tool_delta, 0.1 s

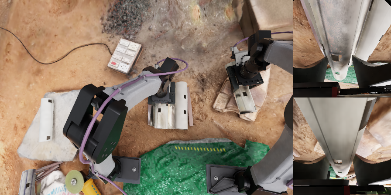R 299 663 191, 0 100 -4, 99 0 13, 59. L -49 654 135, 1 100 2, 100 -1 -4, 70. Camera 742, -18 95 24, 98 19 0

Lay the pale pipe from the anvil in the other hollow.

R504499493500502500482 L483490517505494501499
